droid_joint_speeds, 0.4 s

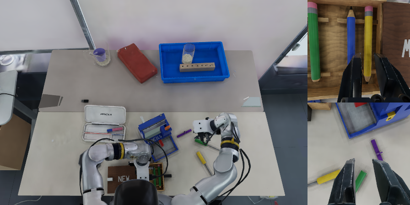R joints -89 -75 107 48 64 -30 92, 285 -242 137, -4 57 -82, 100 6 0, 20. L joints -92 25 -100 1 -17 -13 -76, 146 12 32, -41 14 -90, 0 99 15, 15. Camera 36 -45 1039, 42 -3 -91, -7 -100 0

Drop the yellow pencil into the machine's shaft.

[0.00, 0.00, 0.00, 0.00, 0.00, 0.00, 0.00, 0.75, -0.08, -0.05, -0.19, 0.01, -0.05, -0.03, 0.18, 0.83]
